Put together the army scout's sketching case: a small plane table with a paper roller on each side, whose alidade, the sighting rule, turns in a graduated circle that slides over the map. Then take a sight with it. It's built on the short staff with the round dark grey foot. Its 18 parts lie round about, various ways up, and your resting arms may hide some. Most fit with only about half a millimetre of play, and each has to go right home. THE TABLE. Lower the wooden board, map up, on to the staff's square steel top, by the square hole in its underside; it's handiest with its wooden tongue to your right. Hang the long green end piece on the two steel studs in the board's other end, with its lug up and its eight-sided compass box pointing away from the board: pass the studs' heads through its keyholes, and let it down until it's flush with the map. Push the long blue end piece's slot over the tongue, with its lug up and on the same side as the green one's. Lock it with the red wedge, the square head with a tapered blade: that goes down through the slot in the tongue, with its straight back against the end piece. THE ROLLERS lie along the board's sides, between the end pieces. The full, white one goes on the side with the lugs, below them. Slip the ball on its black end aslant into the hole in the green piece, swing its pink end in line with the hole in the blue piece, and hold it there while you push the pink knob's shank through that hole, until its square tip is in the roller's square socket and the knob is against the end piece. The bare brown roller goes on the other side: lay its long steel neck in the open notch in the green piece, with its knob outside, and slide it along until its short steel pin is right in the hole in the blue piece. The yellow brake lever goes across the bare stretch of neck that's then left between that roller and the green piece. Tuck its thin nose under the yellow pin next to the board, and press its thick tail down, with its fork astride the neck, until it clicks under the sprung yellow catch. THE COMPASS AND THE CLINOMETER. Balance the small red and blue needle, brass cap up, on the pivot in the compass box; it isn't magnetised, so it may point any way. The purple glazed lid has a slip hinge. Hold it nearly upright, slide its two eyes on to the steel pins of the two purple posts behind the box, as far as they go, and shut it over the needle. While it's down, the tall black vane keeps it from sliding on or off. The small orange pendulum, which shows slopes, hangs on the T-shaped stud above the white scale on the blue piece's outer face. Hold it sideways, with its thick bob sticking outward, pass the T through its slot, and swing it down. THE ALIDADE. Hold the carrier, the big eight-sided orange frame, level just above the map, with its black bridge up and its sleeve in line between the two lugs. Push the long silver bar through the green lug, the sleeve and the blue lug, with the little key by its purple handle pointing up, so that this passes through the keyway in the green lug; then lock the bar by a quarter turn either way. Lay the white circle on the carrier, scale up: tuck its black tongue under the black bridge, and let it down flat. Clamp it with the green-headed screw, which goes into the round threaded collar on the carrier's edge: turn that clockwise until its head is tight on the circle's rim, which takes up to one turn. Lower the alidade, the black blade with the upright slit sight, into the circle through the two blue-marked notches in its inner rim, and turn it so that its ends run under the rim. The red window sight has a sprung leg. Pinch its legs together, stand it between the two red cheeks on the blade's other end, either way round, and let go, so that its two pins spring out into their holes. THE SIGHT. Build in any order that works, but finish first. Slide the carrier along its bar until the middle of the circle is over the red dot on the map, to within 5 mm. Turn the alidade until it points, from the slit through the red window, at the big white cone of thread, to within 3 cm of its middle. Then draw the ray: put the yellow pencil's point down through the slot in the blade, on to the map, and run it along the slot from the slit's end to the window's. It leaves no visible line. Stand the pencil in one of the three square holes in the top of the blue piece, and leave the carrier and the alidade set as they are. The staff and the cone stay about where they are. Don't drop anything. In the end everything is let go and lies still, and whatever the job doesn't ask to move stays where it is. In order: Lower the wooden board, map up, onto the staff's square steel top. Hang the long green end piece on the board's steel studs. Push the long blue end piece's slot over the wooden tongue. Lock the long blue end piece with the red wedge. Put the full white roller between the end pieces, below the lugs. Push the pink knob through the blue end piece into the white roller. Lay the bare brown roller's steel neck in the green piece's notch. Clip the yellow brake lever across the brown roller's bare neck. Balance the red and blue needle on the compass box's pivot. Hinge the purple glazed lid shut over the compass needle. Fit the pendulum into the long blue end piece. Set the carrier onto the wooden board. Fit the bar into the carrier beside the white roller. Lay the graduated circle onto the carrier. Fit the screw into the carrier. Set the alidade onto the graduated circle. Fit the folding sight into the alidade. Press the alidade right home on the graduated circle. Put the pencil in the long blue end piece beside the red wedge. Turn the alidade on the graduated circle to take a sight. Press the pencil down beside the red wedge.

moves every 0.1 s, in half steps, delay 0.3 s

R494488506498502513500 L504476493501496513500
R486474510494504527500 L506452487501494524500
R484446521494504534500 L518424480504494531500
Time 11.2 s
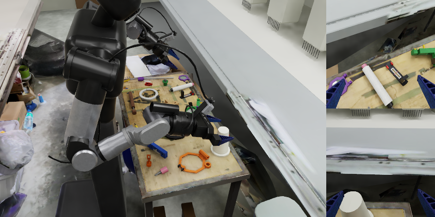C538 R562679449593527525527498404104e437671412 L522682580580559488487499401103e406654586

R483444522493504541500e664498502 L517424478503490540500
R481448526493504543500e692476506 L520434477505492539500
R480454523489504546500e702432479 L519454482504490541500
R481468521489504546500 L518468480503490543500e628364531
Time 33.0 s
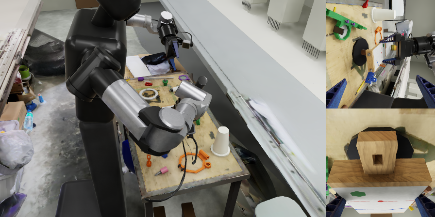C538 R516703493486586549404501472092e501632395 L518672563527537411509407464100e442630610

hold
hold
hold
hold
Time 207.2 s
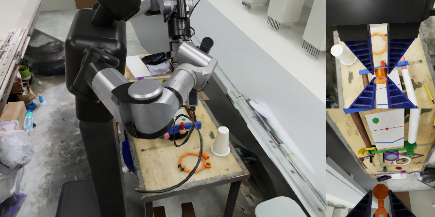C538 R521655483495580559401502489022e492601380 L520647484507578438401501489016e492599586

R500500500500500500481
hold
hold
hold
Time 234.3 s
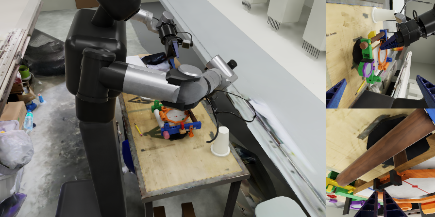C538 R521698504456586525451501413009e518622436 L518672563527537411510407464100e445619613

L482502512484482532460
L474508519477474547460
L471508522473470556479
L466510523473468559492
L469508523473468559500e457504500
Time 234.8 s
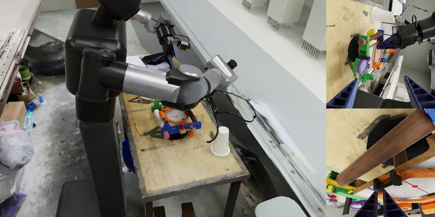C538 R521698504456586525451501413009e518622436 L516672564530534411528408474061e443619613

L465510520472470558500e453512498
L470506521469468554500
L468510520468468556500
L468514520468470556500
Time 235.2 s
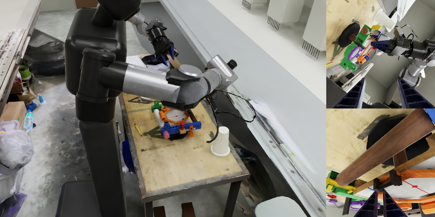C538 R521698504456586525451500413009e518622436 L510674569537530412569427504047e437618613

L466516519466470556500e458512494
L468516520464470555500e452520490
L470516521462470551500
L471516519462470551500
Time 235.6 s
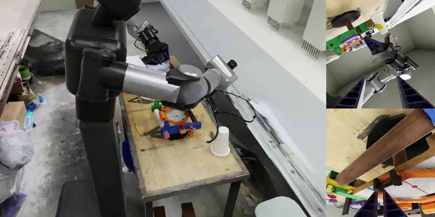C538 R521698504456586525451500413009e518622436 L503676574547526415587472540047e429617613

L470520521462470551500
L471520522463468550500
L471520522463468550500
L471518519460470550500
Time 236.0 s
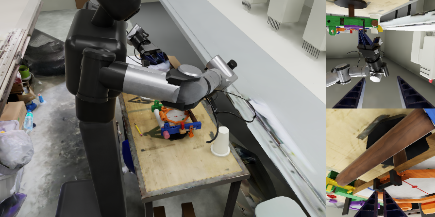C538 R521698504456586525451500413010e518622436 L497680578556522420578521560047e419620610

L471518519459470548500
L472518520459468548500
L472520520456466545500
L472520520455466543500
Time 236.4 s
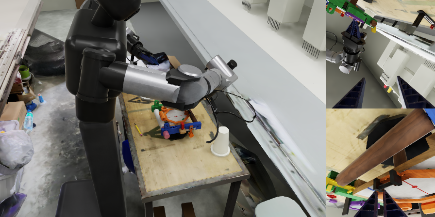C538 R521698504456586525451500413010e518622436 L491684582564523426551559562047e411622607

L470522521455466540500
L472520520454466537500
L472520520453464536500
L472520520454464534500
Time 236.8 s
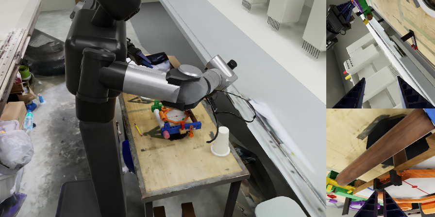C538 R521698504456586525451500413010e518622436 L485688587573523436511589545047e402623602

L471522522454464534500
L472522520454464534500
L472522520454464534500
L472522520454464534500
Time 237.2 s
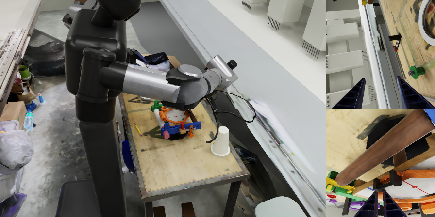C538 R521698504456586525451500413010e518622436 L479693591582524448477597509047e393624596

L472522520454462530500
L472524520454460527500e471500464
L470528521452458526500
L471530522453458522500
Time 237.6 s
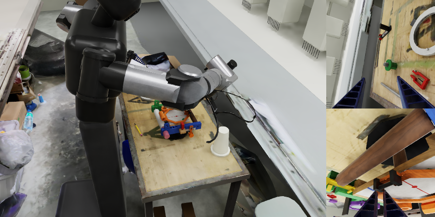C538 R521698504456586525451500413010e518622436 L473698596588530462457583466047e387622590

L471534519454456520500
L471536519455454518500
L474534519454454515500
L474534521457454515500
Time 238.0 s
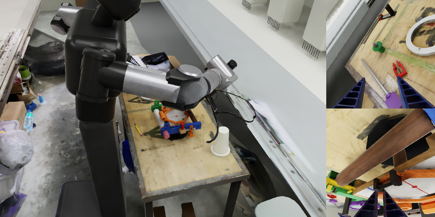C538 R521698504456586525451500413009e518622436 L467704600591536479461556427047e382622583

L472534520459454516500
L474532519458456513500
L480524513467466510500
L485518512476474508500
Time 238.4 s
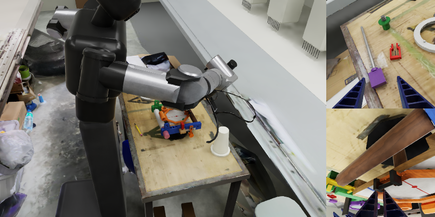C538 R521698504456586525451500413009e518622436 L461712605590544497486522404047e378623577

L494508506488486504500
hold
hold
hold
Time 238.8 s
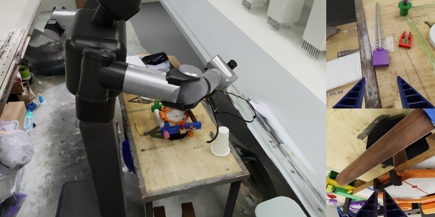C538 R521698504456586525451500413009e518622436 L456717608586551507509500400047e376623574

hold
L521510501
L541522503
L546520499
L536518500e509536494
L526516500e506534487
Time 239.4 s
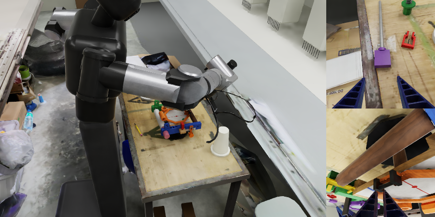C538 R521698504456586525451500413009e518622436 L460719608586551508510500400047e377626574

L523510508
L511506505
L503504499
hold
